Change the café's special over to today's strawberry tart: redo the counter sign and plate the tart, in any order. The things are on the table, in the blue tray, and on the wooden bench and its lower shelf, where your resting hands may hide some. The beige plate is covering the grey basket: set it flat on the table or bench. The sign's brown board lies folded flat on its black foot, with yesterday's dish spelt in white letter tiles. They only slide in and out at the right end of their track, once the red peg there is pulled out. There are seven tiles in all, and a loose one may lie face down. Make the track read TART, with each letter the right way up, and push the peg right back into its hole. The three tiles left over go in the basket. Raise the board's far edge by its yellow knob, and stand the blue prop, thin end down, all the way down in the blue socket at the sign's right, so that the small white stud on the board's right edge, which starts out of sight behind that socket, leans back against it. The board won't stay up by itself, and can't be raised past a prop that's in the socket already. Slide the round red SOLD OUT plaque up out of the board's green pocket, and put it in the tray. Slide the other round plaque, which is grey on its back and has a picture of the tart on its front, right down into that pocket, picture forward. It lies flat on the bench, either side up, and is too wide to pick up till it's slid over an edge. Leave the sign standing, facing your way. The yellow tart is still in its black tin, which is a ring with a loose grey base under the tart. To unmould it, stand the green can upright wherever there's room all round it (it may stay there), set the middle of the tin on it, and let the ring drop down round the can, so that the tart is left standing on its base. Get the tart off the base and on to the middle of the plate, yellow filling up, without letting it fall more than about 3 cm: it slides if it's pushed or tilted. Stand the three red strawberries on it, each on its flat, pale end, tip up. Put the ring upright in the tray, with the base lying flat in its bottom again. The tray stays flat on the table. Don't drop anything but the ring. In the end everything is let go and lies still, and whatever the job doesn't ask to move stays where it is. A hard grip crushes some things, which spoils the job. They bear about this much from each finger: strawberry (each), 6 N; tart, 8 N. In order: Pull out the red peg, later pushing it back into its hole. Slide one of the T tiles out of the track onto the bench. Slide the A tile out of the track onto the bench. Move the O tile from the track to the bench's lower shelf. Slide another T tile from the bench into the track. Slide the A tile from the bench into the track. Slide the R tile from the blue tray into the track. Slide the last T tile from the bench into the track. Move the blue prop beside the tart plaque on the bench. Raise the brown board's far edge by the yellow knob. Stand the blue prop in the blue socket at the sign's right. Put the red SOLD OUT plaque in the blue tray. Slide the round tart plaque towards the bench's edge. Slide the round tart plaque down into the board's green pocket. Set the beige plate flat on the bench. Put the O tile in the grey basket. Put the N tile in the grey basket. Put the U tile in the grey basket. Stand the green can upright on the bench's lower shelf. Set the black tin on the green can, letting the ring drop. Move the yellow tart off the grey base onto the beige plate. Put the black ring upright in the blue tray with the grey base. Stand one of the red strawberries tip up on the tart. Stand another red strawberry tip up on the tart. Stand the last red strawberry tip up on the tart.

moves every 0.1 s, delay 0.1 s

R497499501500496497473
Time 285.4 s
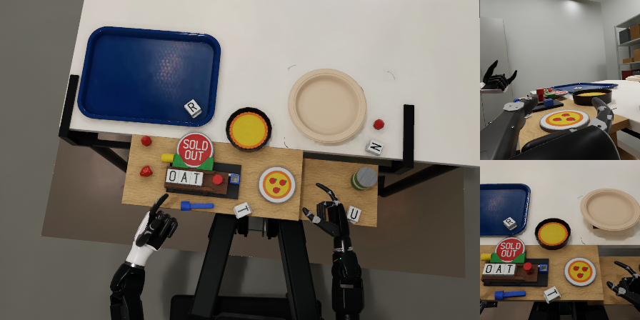C577 R546792290417471548547510588071e568796185 L448768280536419547514554583073e433787177

R495499502501492494473
R486495504502487490490
R479492507503485487500
R472489509503484487500
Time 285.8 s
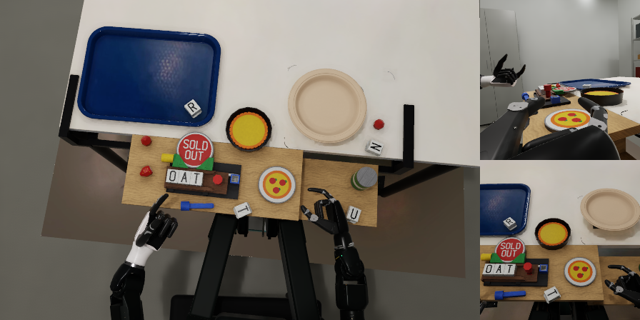C577 R542791290410478537537506593043e572795188 L448768280536419547514554583073e433787177

R469487510504484488500
R467487510504483488500
R466488511503483487500
R480492509502490491500
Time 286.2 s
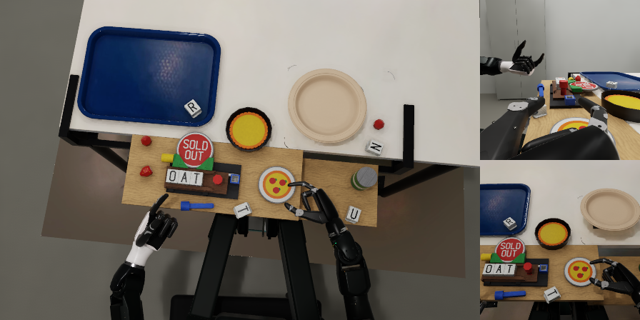C577 R529788292402492515516498599043e577794199 L448768280536419547514554583073e433787177

R479491509503490492500
R472494509502487489500
R479495508502490492500
R478490509503490492500
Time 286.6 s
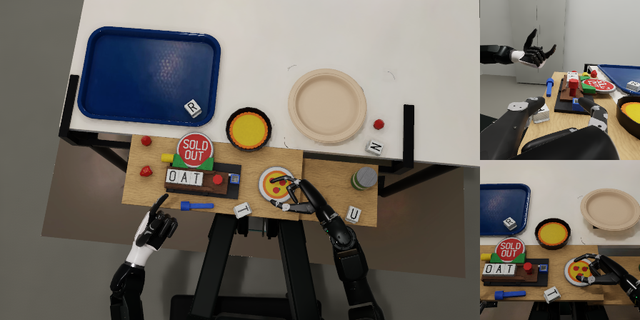C577 R519785294400504500499495600043e579791210 L448768280536419547514554583073e433787177

R472493508502487489500
R478494507502490492500
R477490510504490492500
R471494509503487490500
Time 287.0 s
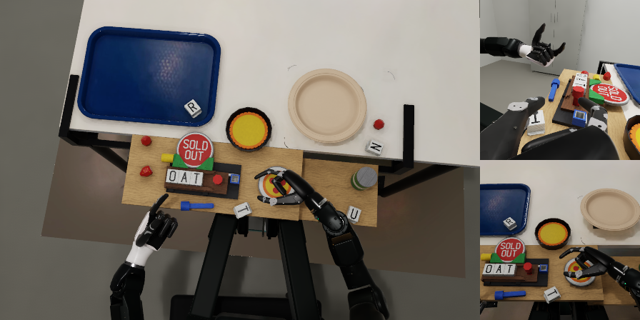C577 R510783296402514486484492598043e579787221 L448768280536419547514554583073e433787177

R476495507502489492500
R474491510503489492500
R469495510503486489500
R463497510503484488500
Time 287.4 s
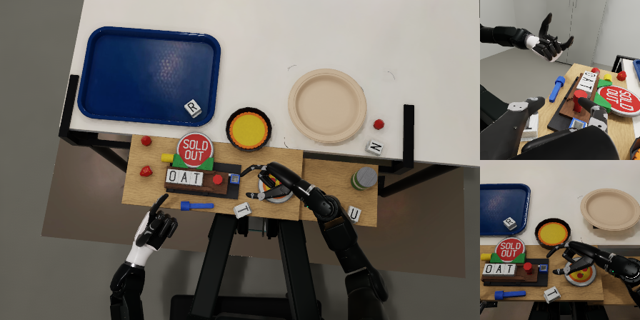C577 R500784298408526471468494595043e577782233 L448768280536419547514554583073e433787177

R465492511505485489500
R476494508504489493500
R482498507503491494500
R485502507502491493500
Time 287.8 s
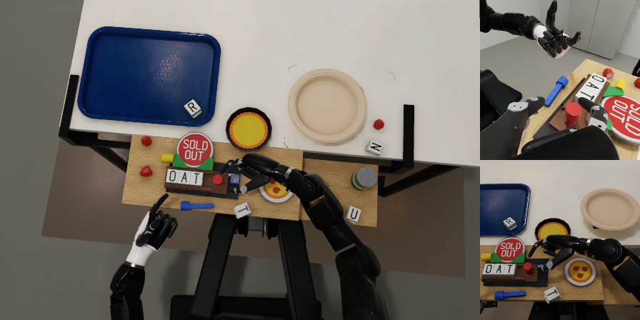C577 R489783301419539456451495587043e570773246 L448768280536419547514554583073e433787177

R485504506502492493500
R487500506503493495500
R492499504502496497500
R496502503501497497500
